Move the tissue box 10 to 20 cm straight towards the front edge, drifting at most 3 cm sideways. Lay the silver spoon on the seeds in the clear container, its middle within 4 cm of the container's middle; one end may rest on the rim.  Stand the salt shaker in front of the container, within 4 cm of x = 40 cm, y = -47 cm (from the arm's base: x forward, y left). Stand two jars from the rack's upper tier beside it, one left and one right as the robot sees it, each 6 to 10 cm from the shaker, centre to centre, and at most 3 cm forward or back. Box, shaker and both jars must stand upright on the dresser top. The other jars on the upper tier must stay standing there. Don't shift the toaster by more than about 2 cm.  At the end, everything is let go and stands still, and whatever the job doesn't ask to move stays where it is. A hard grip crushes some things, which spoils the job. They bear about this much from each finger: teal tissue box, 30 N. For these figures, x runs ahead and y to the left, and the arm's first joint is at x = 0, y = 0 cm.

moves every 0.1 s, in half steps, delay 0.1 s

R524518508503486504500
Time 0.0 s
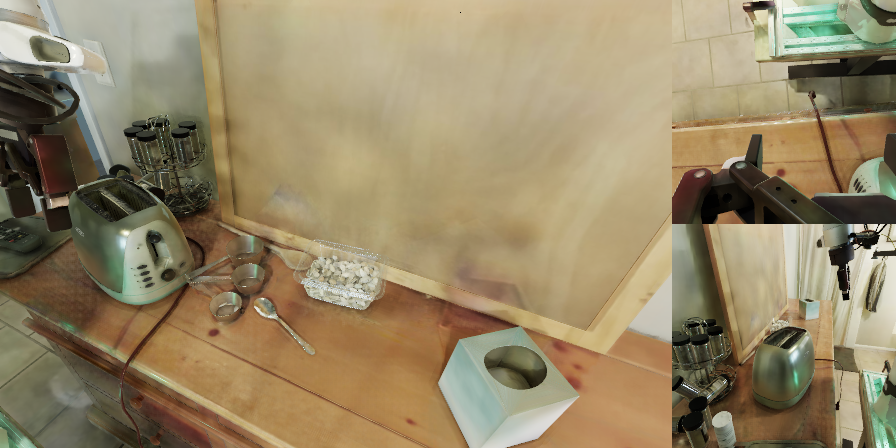C535 R419560329502594467414519548087e344500259

R546534519505472505500
R548536518507472505500
R560546520507466505494
R567550523507458505494
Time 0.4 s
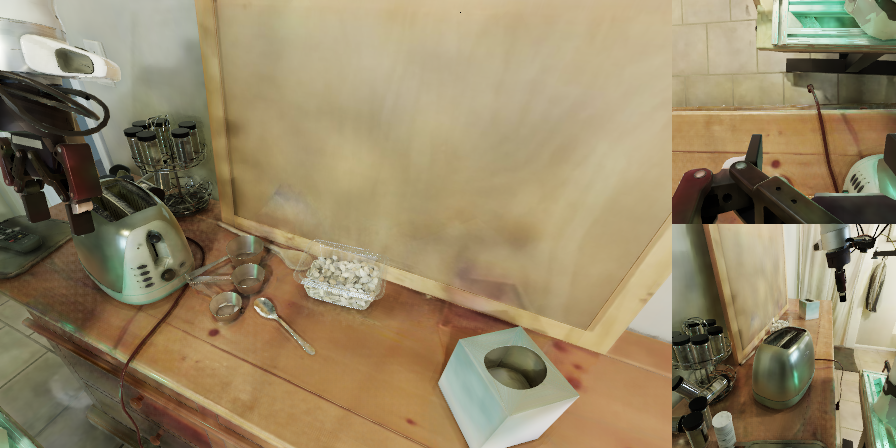C535 R426565332503595470408514536084e347499260

R556540519507464503495
R560544520507462505500
R565548526507458505500
R556540521507464503500
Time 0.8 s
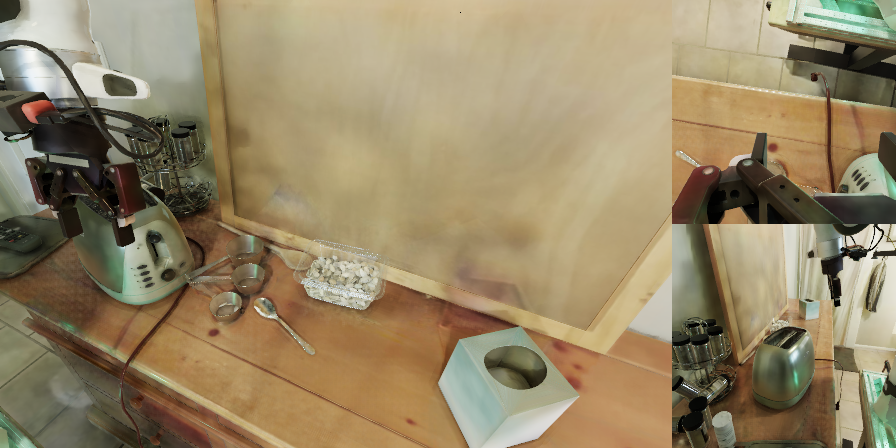C535 R433571335505597474403511521081e351497262

R561544522507462505494
R565548526507458505494
R554540521507466503495
R561544522507462505500
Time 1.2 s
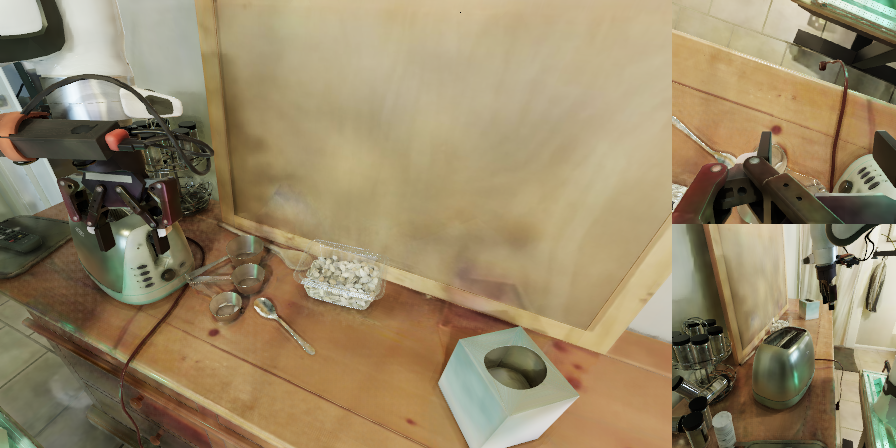C535 R441577338506598479400507504075e357495264

R565548526507458505500
R556538521507464503500
R563542524507462503494
R569544527507458505494
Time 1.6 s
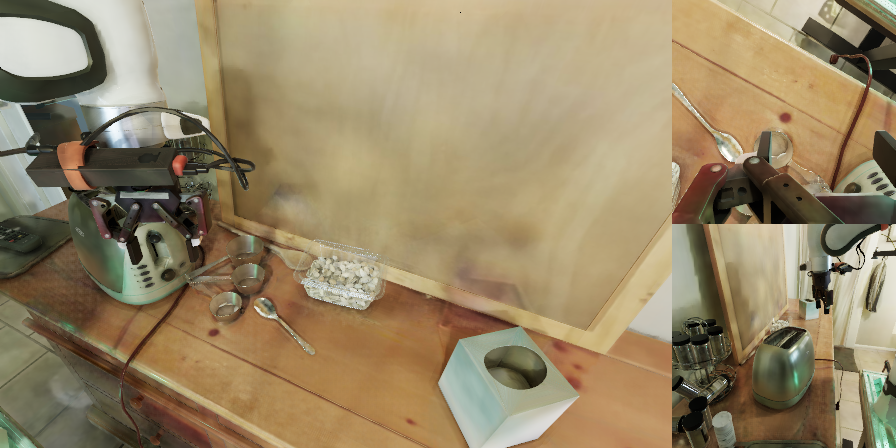C535 R448584341506598484401504487074e362494268

R561534524507466503500
R567538525505464503500
R572540530507460505500
R561532526507466505500
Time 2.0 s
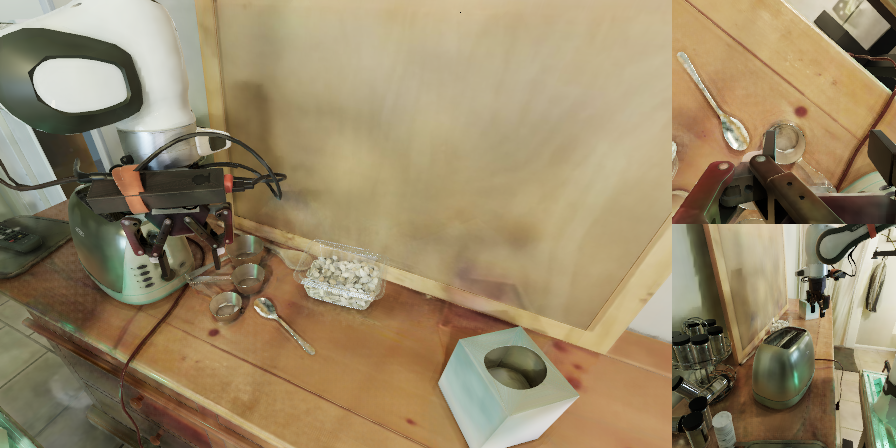C535 R457590344506599488405502469069e368492272

R566538529507464507495
R571542535509460507495
R558532531509466505495
R562536530507466505500
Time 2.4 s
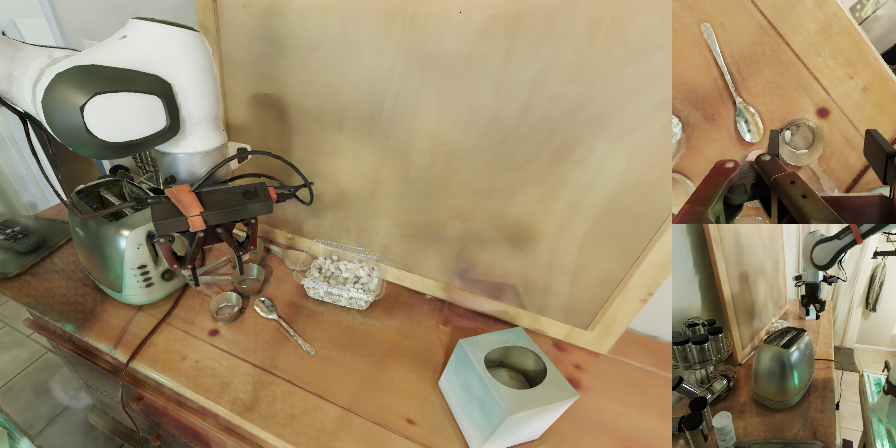C535 R465596346504600492412500452063e374490280

R560534530507468505500
R560532530507468505500
R549524524505476503500
R544520521505480503495
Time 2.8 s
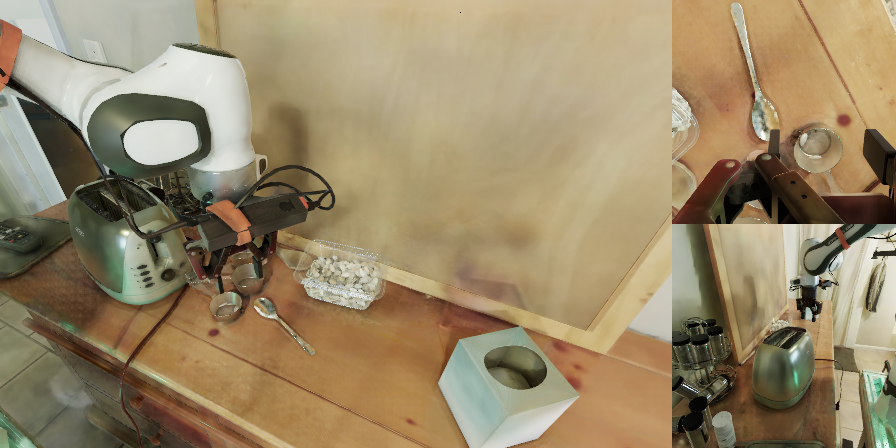C535 R472601349502600496420499440063e379490288

R538516520506482501495
R536514520506482501495
R533514517506484501500
R531512517504486501500
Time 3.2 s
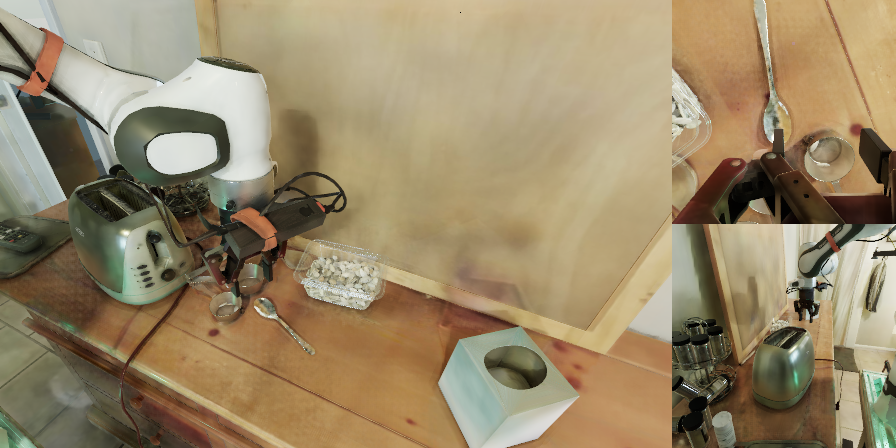C535 R476604351500600497426498433057e382490295

R529510515504488501500
R529510515504488499500
R527510516504488499500
R525508514504490499500
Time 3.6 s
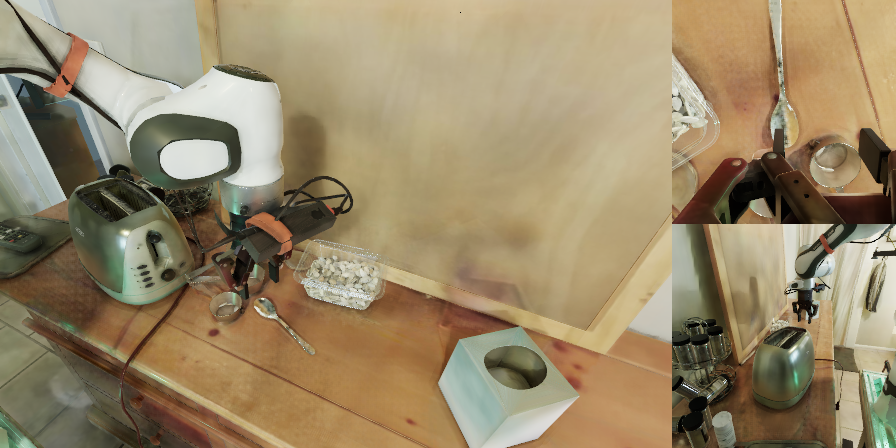C535 R478606352499600498429498430057e383490299

R518504511504494499500
R516500510504496499500
R512498508
R510496509
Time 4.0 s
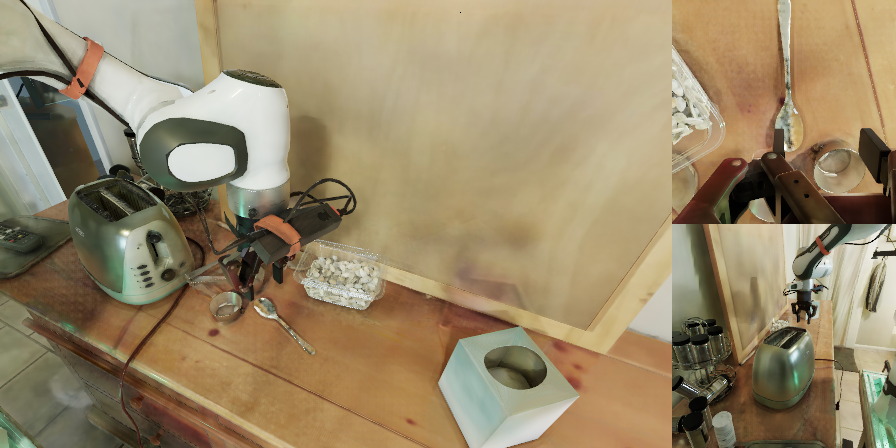C535 R479607352499600498430498428057e384491302

R508496509
R507496507
R505498505
hold
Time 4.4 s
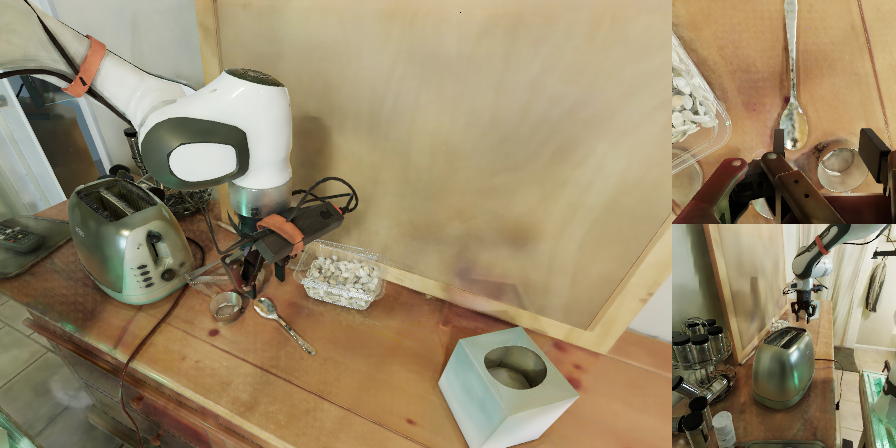C535 R480606353499600499431499428057e384491303

hold
hold
hold
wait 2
R515524491500498500479
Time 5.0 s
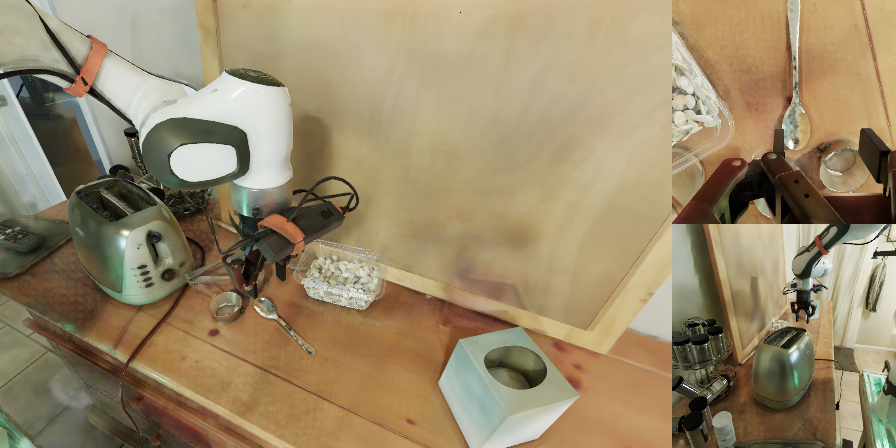C535 R480606353499600500431499428057e385491304

R530548485500496500479
R535558480500494498481
R537572478498494498482
R533578478496496499490
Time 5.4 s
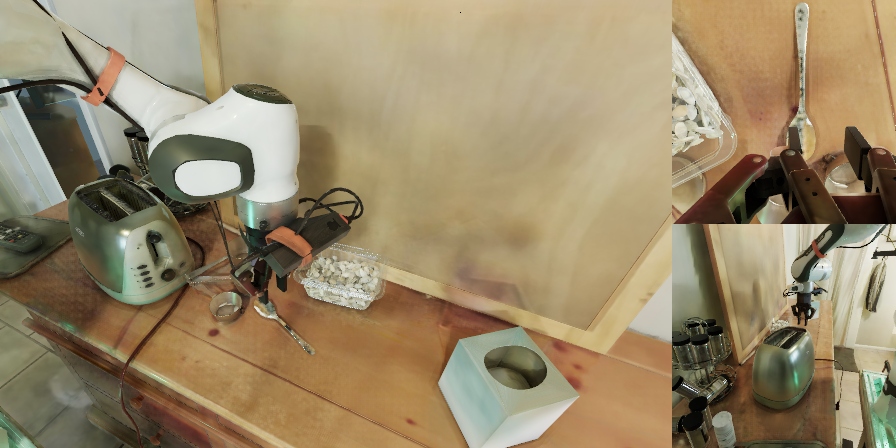C535 R484612352500600502433501426036e387492309

R524558484496498501492
R516558489
R510552496
R506550501
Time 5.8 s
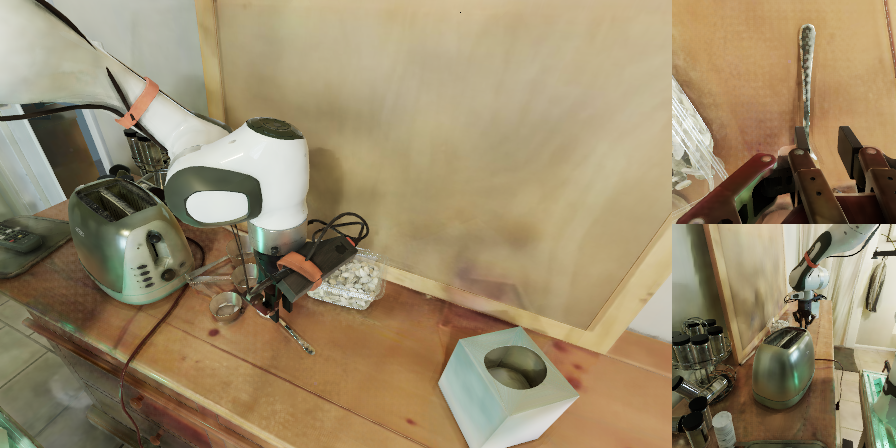C535 R487621350500600500433500426027e390495317

R504546499
R502540500
R500534498
R500528500
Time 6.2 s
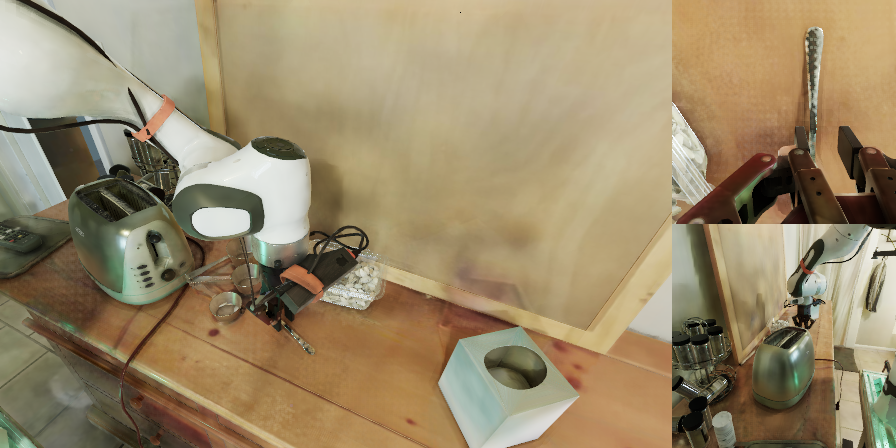C535 R487627350500600499433500425027e392497322

R498522500
R498520500
R498522500
R496522501
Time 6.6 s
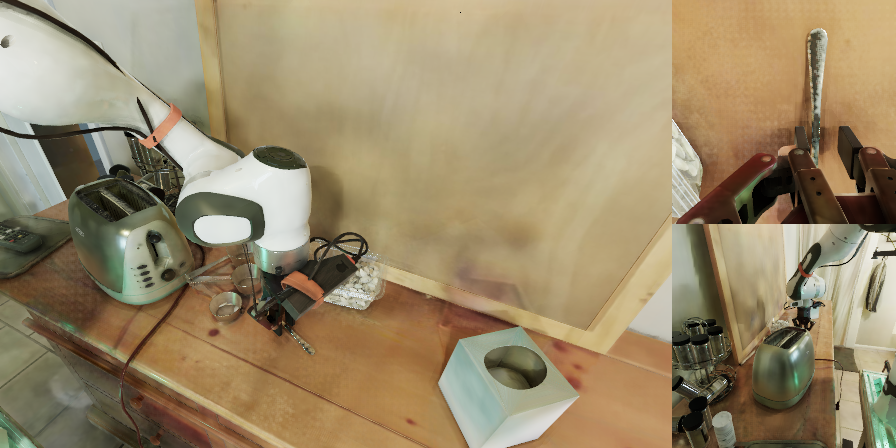C535 R488630350500600499433500425027e393498324

R496518501
R496512501
R496508501
R496504501
